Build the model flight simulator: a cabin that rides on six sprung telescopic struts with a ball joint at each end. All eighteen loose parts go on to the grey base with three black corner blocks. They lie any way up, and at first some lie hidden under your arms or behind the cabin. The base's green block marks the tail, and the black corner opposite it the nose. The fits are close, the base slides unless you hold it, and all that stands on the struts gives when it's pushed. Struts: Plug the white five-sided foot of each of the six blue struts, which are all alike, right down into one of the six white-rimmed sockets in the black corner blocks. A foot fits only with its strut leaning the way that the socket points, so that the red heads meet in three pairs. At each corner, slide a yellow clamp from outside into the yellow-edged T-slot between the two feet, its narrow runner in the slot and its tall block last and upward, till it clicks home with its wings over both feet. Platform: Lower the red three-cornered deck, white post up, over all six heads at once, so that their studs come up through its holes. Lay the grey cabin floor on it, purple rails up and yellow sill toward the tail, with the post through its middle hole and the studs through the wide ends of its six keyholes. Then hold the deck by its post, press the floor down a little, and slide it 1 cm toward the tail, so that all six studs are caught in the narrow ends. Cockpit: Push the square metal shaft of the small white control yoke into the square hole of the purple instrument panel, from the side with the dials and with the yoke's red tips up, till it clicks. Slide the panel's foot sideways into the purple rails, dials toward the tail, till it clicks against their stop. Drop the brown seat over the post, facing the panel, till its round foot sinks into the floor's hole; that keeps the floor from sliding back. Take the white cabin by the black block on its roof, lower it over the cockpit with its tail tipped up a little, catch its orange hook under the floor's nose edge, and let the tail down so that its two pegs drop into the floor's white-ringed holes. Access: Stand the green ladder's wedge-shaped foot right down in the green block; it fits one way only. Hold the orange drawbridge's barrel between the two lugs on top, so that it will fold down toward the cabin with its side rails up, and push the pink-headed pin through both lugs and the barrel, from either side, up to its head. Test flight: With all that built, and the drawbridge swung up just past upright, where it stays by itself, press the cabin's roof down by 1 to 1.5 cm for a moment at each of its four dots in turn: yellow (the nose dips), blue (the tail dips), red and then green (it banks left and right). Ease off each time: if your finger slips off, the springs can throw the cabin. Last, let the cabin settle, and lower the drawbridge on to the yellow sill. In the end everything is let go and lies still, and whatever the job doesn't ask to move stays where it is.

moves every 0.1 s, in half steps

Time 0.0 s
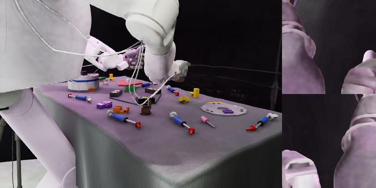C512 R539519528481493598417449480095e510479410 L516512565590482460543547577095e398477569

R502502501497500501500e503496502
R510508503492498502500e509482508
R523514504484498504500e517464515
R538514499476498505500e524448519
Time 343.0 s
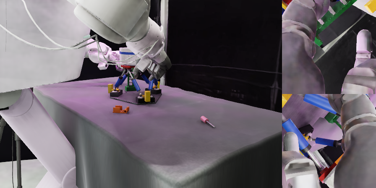C512 R508531485464584541411482458051e490477370 L486532571535555424584517551043e380480568

R531496495495498481500e504496500
R524496495496498484500e503496499
R518498497498500487500e503496499
R508498498499500495500e500498500
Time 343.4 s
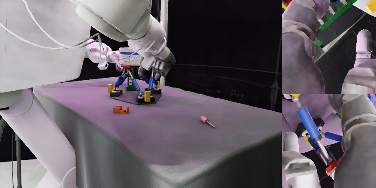C512 R512530485473588539410490458051e491477370 L486532571535555424584517551043e380480568

Re500500500
hold
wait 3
R508506495498500496500e500502500
R524522484488500488500e499504502
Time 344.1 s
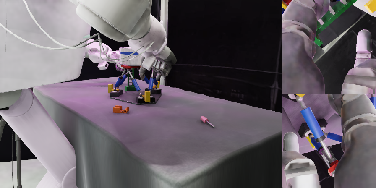C512 R514532483476590536410492458051e491477370 L486532571535555424584517551043e380480568

R544540465477500480500e500508504
R564552447467500473500e498510503
R580558431460502469500e497512505
R590556418456504465500e497514505
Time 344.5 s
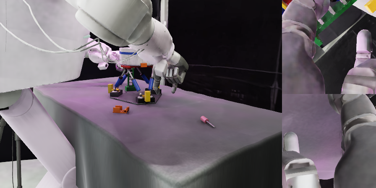C512 R530543470497599510409502460051e490479371 L486532571535555424584517551043e380480568

R592550411451504464500e496514507
R588538406450506466500e498514508
R579524410454508468500e497512505
R566514420461506472500e497510505
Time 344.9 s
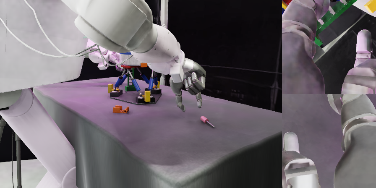C512 R547550452520595477408510462051e490482373 L486532571535555424584517551043e380480568

R549506441470506480500e498506503
R528502465483504490500e499504502
R510500487495500497500e498502499
hold
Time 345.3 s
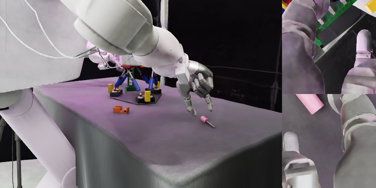C512 R554551443529588463409514462051e490483373 L486532571535555424584517551043e380480568

hold
hold
hold
R500506500500500500484
R501512498500500500484
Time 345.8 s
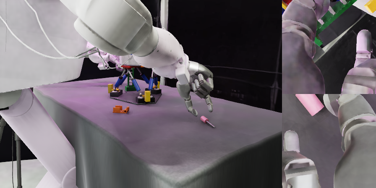C512 R554552443529588463409514462041e489483373 L486532571535555424584517551043e380480568

R501512498500500500494
R503510499
R502510501
R500506500
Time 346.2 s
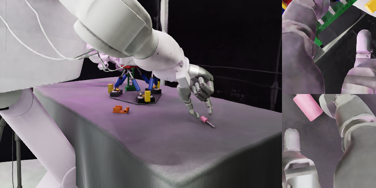C512 R555554443529588463408514462037e489484374 L486532571535555424584517551043e380480568

R500506500500498500495
R500506500500498500495
R500506500
R501508503
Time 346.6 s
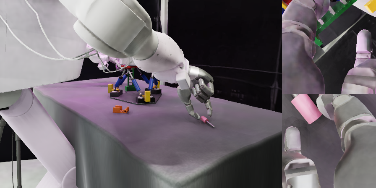C512 R555555443529588463409514461032e489484374 L486532571535555424584517551043e380480568

R501508503e508494502
R500508500e509492501
hold
R500504500500500500490
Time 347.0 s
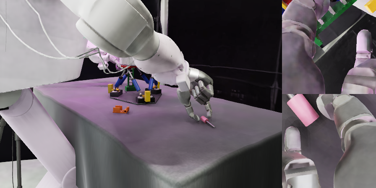C512 R555557443529588463409514461029e490484375 L486532571535555424584517551043e380480568

R501506498500500500490
R501506498
R500506500500500500491
R500508500500500500491
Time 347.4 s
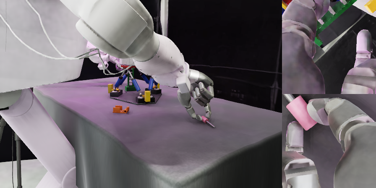C512 R555558442529588463409514461014e490484375 L486532571535555424584517551043e380480568

R500504500501500498486
R500500500500500500488
R500500500500500500491
R500500500500500500491
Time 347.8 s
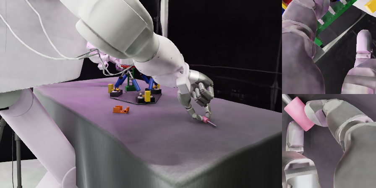C512 R555558443529588463409514461012e490484375 L486532571535555424584517551043e380480568

R500500500500500500491e507492500
hold
hold
hold
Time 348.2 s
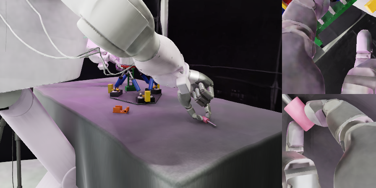C512 R555558443530588463409514461012e491483375 L486532571535555424584517551043e380480568

hold
hold
hold
hold
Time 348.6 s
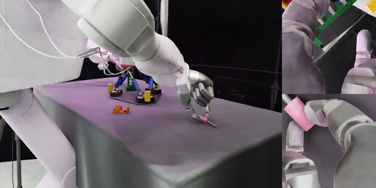C512 R555558443529588463409514461012e491483375 L486532571535555424584517551043e379480569

L507448504500506493500e499486506
L511334509502520480500e492458518
L501258505505530473500e483438525
L487308499506524478500e485450517
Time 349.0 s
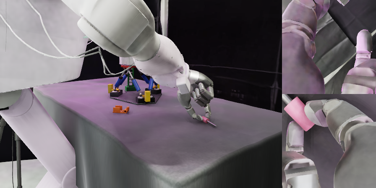C512 R555558443529588463409514461012e491483375 L487497572530552420593504537043e378472572

L491422499503510490500e491478507
L497488501
hold
hold
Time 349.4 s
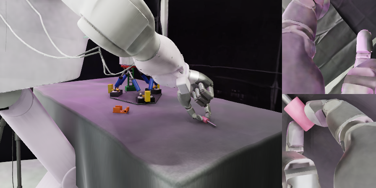C512 R555558443529588463409514461012e491483375 L486492572529552419594502535043e377470572

hold
L513498482504504498500e509500501
L543498430516518493500e536500502
L577494362532536484500e573496502
L590484300547552472500e603484498
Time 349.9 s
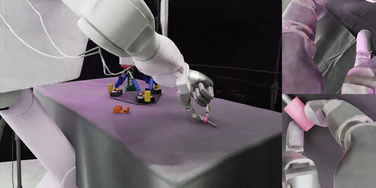C512 R555558443529588463409514461012e491483375 L498491550519564426598488514043e389468572

L580478255557566462500e624466490
L550480230563576452500e636446478
L509492229567584446500e632428464
L466512255567588446500e622416451
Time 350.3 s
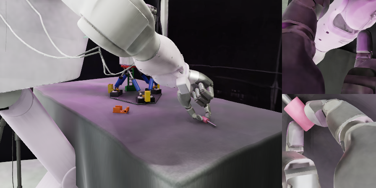C512 R555558443529588463409514461012e491483375 L506489499511587452582465455043e413458568

L437534300562584451500e601412443
L425548356551574461500e577418444
L433546409538560471500e553436450
L459530455523536485500e530462469
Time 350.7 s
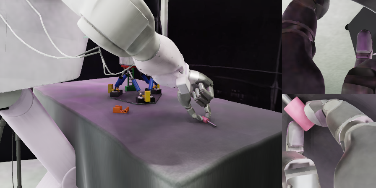C512 R555558443529588463409514461012e491483375 L491499465521596481529475408043e431441556

L485512486508512495500e510486487
hold
hold
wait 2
L502524504503498499500e503506499
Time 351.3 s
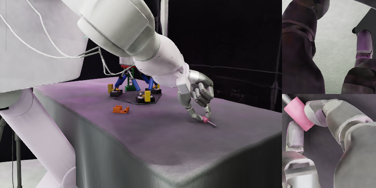C512 R555558443529588463409514461012e491483375 L490501464522596482526477406043e432441555

L504584516507496500500e509528496
L495650527513496498500e513552494
L474686529514498496500e513566489
L451684524513504498500e510568487
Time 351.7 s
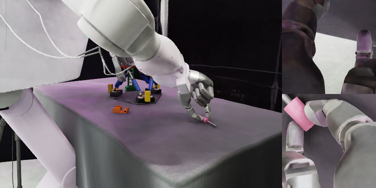C512 R555558443529588463409514461012e491483375 L487534471525596492527485405043e434450554

L443650518510508499500e507558488
L457592510504506500500e503536490
L483532501e502514497
L498504499
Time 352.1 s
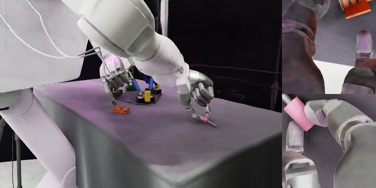C512 R555558443529588463409514461012e491483375 L480550472525597494524488404043e435458552

hold
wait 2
L503506499500502500507
L504512500500504500507
L503512499500504500500e519482479
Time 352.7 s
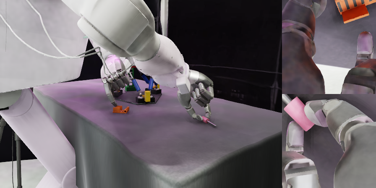C512 R555558443529588463409514461012e491483375 L481552472525597494522488403048e436458551

L503510499500504500500e523476477
L507506500
L504508500500502500500
L503508499500502500495
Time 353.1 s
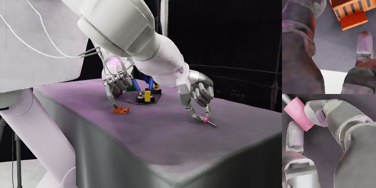C512 R555558443529588463409514461012e491483375 L482553472525597493521488403049e439456548

L503506499500502500495e514490485
L503506499e515486483
L504506498
L502506497
